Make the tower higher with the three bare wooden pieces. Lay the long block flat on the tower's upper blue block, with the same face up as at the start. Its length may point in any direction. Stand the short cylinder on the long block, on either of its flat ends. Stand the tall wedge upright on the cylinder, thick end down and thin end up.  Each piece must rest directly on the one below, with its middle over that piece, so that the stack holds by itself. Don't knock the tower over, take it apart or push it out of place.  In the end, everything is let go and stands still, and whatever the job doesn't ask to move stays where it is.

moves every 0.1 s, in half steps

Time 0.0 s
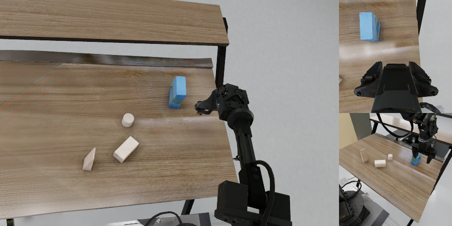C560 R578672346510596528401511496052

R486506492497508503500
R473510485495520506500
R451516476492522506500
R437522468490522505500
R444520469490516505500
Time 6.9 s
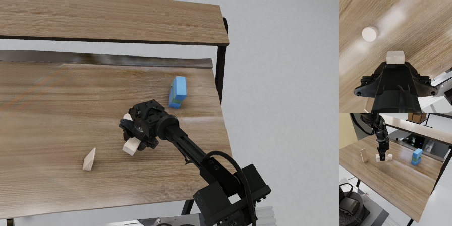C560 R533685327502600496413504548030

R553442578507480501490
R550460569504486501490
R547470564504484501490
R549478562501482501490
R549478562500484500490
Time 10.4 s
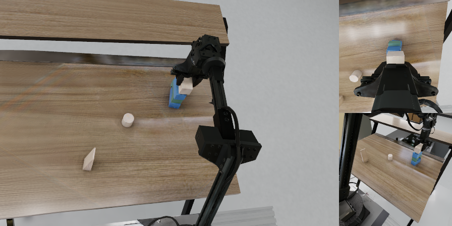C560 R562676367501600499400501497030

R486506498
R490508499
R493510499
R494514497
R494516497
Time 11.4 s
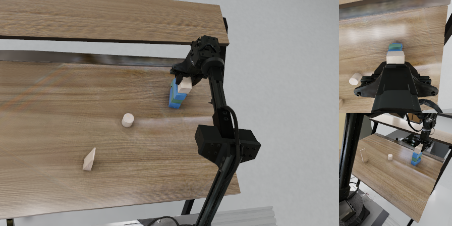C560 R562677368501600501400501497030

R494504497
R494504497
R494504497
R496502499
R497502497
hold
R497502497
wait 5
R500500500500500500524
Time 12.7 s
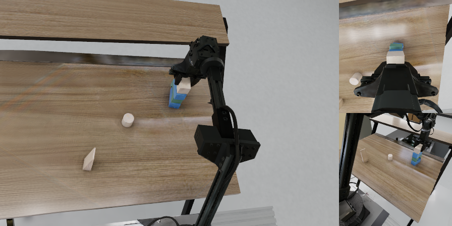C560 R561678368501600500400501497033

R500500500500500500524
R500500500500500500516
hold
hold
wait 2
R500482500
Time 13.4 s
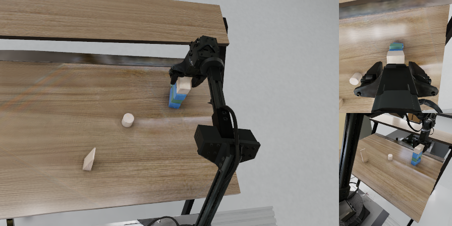C560 R561678368501600500400501497051

R500462500
R491432495500494500500
R481406491503488500500
R463432478506486500500
R447476466506484500500
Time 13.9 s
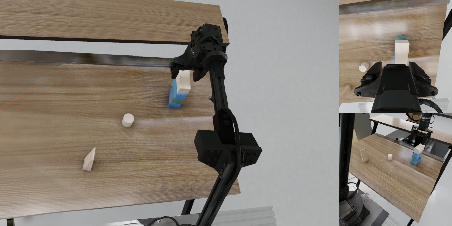C560 R557666364500600498400500492051

R442498459504484498500
R444518458503486500500
R447526463503486500500
R451534462501486499500
R467520474501490499500
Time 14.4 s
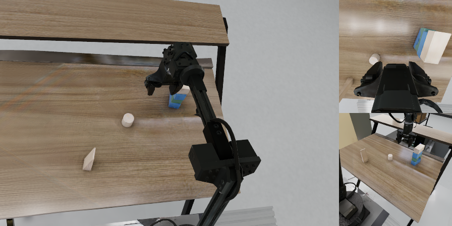C560 R543673354500600497402499479051

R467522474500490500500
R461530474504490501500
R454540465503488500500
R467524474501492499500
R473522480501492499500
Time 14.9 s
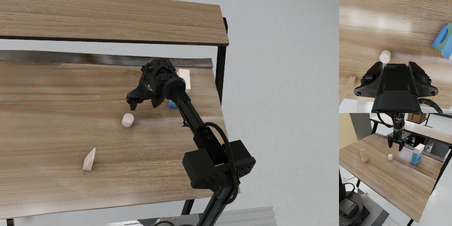C560 R535681348500600498404499471051

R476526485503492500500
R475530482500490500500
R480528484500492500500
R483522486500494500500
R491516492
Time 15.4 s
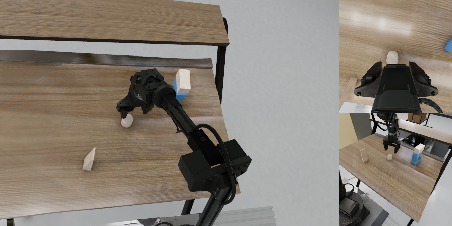C560 R530686345499600499406499465051

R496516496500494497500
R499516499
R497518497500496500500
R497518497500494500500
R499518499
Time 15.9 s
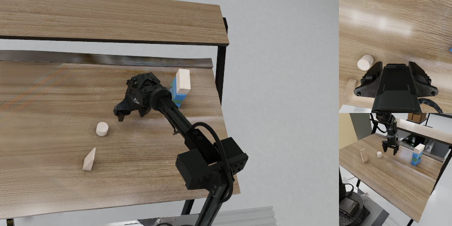C560 R529689344499600500407499464051

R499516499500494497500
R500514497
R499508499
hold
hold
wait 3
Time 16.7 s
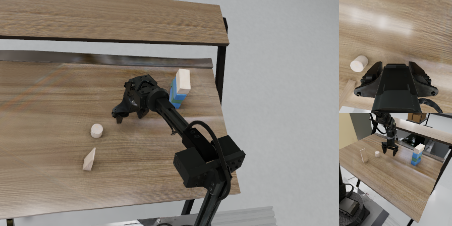C560 R528691343500600499407499462051

hold
hold
R490498496
R477498489
R467500483501502499500
R463500478
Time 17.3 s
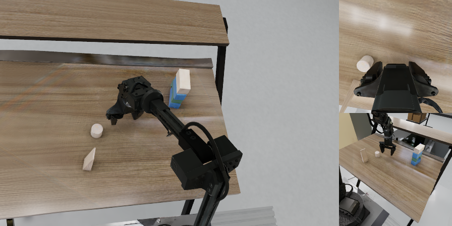C560 R524691342500600499408500461051

R461500477
R461500477
R461498480
R461498480
R461500480
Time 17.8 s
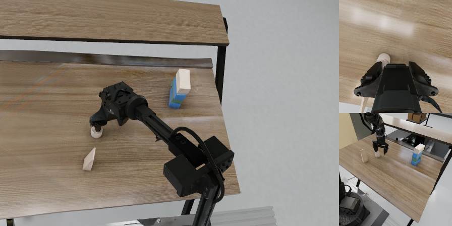C560 R515692336500600499408500461051

R464504480
R477504487
R487512493
R491520497
R493522496
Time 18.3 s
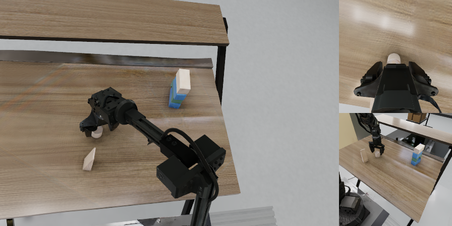C560 R510695333500600499408500461051

R494512497
R499510499
R500512500
R500516500
R500514500
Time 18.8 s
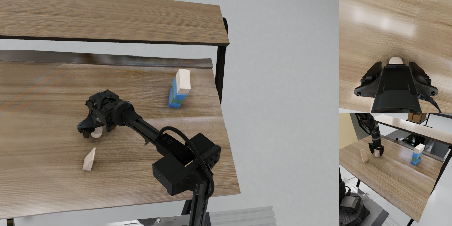C560 R509697334500600500408500460051

R501512499
R501510499
R501508499
R501504499
hold
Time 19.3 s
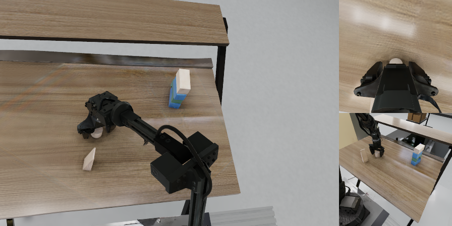C560 R509699334500600500408500460051

hold
hold
R501502499499504499464
R501500499500502500464
R501500499500500500477
R501500499500500500488
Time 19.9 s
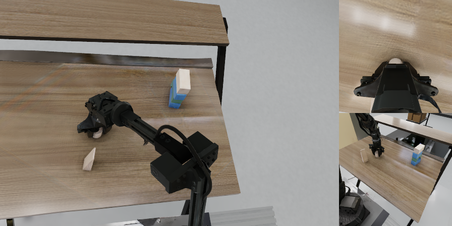C560 R509699334500600500408500461028

R501500499500500500488
R500500500500500500488
R503482500
R503462500
R522434515500506500490
R539410534503510503490
R565410553506516503490
R584418571507520504490
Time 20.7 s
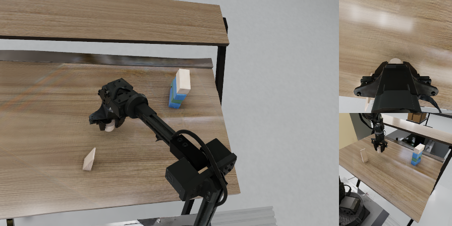C560 R518686336502600496406501467028

R584438565506520503490
R575450557506518503490
R568458550504514501490
R548466537504510501490
R551468537503512503490
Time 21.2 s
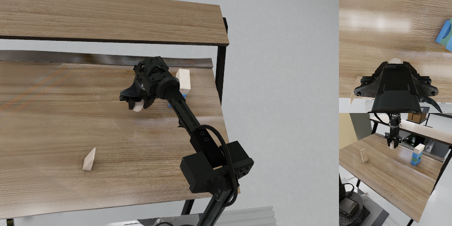C560 R532677347502600497403501477028

R558464541503512503490
R567462549504514501490
R552472535504510501490
R551476534501510501490
R558472538500512500490
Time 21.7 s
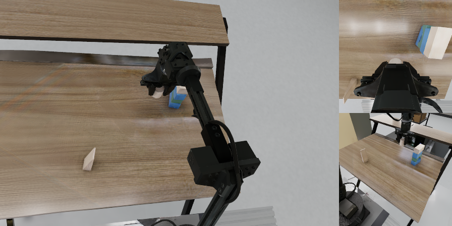C560 R543670355501600498401501485028

R569470546501514501490
R555478532501510501490
R549486530501510501490
R548488531501510501490
R549490530501510501490
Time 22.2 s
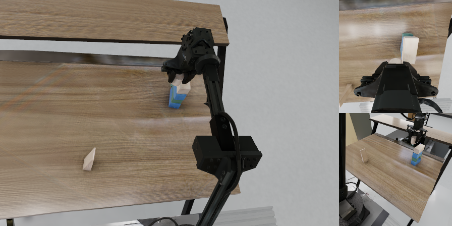C560 R554666363502600499400502493028

R545490526501508501490
R536492520500506500490
R526492513
R519502509501504501490
R514506508501506501490
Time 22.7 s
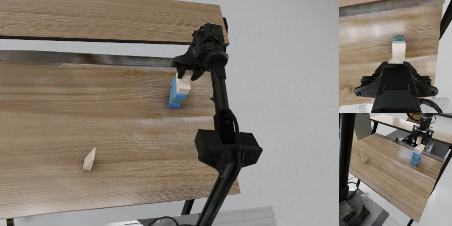C560 R560666365502600498400502496028

R516508509501506501490
R514510508501506501490
R514508508501506501490
R514508508
R511504505
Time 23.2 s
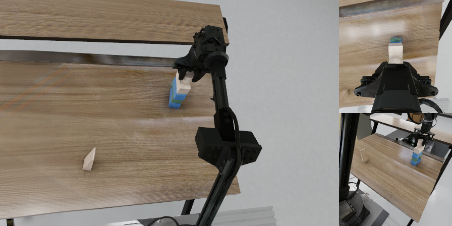C560 R561669366502600497400502498028

R510500504
R507496504
R506494505
R507496504
R509496503
R506496503
R503496503
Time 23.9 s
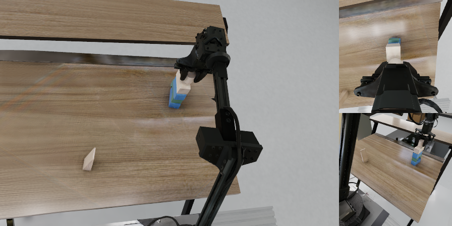C560 R562669366502600498400502499028

hold
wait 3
R494504500
R489508500500496500490
R490508502
R489510500
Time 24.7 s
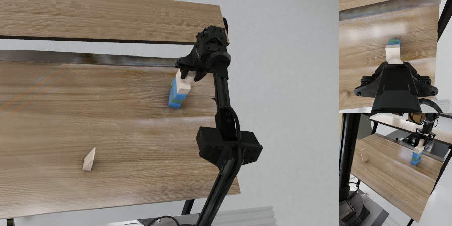C560 R563669367501600499400501500028

R493514499
R493512499
R493510499
R493508499
R493506499
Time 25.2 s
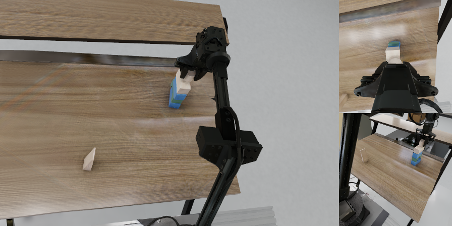C560 R563669368501600501400501500028

R494506497
R494506497
R494504497
R494506497
R496504499
R494502497
R496500499
hold
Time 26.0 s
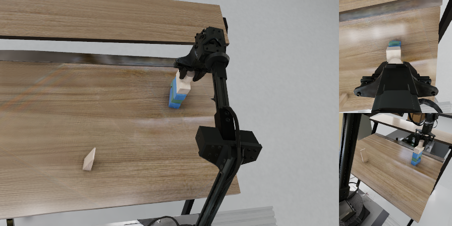C560 R562670368501600500400501499028

hold
hold
R499500501500498500525
R500500500500500500525
R500500500500500500517
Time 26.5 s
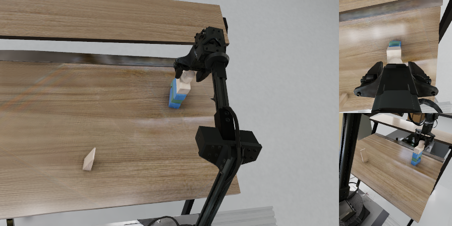C560 R562670368501600500400501499050

hold
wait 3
R500484500
R500470497
R500442494501490501500
R500416494503478503500
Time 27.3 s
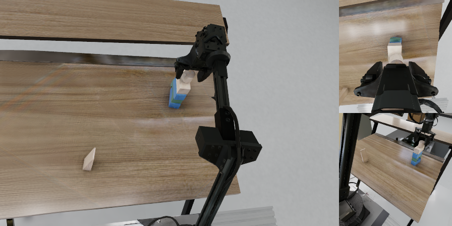C560 R562666366501600496400501494051

R491400489507468504500
R487398479510464504500
R472424463510464504500
R456450450509466505500
R459466456507472504500
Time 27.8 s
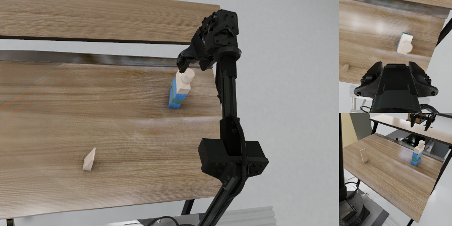C560 R556648360497600501406498466051

R459490456506474503500
R453508450506470503500
R458508452503472503500
R455510452504472504500
R455518452506470505500
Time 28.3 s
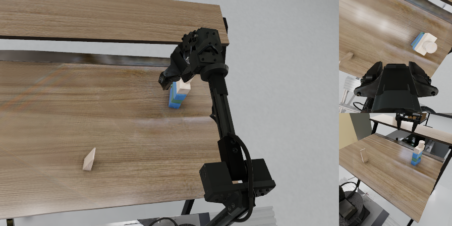C560 R545652349494600503417496445051

R459514453504472504500
R459514453506472503500
R456518450506468503500
R458516455504472504500
R458516455504472504500
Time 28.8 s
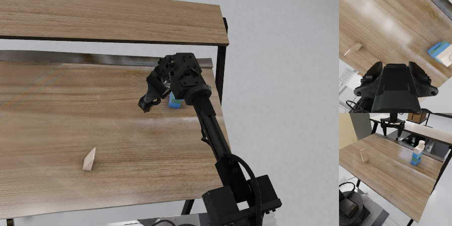C560 R535658339490599503433496426051

R456520450504468504500
R458518455504472504500
R458518455503472503500
R455522449504468504500
R459518453504472504500
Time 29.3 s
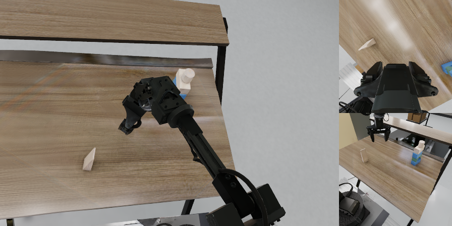C560 R524665328487599502453496412051

R459518453504470504500
R455522452504468504500
R459520456503472503500
R465518461503474503500
R469516468504476504500
